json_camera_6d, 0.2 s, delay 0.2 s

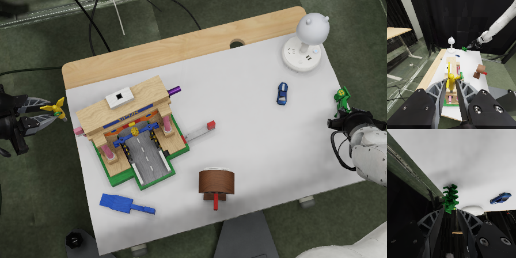R 431 -57 1211, 7 -45 89, -100 -5 5, 27. L -288 -36 892, 74 -18 65, 45 85 -28, 15. Camera 1230, 0 -32 -95
{"right": {"position": [0.431, -0.057, 1.211], "rotation": [-0.020, 0.889, 0.457, -0.998, -0.048, 0.049], "gripper": 0.027}, "left": {"position": [-0.288, -0.036, 0.892], "rotation": [0.507, -0.495, -0.706, 0.447, 0.851, -0.276], "gripper": 0.015}}

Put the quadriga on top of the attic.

{"right": {"position": [0.431, -0.064, 1.231], "rotation": [-0.019, 0.886, 0.463, -0.998, -0.046, 0.047], "gripper": 0.026}, "left": {"position": [-0.288, -0.035, 0.892], "rotation": [0.507, -0.495, -0.705, 0.447, 0.851, -0.276], "gripper": 0.000}}
